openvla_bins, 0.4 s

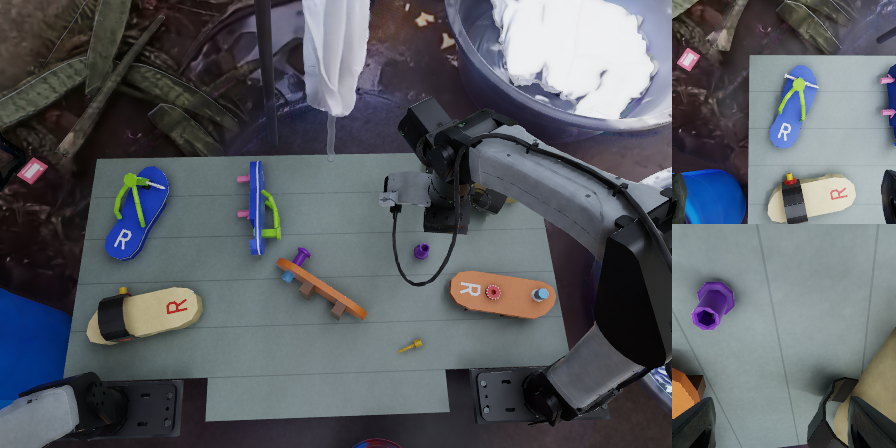R 183 -23 739, 14 28 95, 10 -96 27, 65. L -395 -70 459, -4 -17 98, 100 -4 3, 98. Camera 883, 2 -31 -95

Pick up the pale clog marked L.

140 92 136 128 123 154 172 128 128 128 128 128 128 255
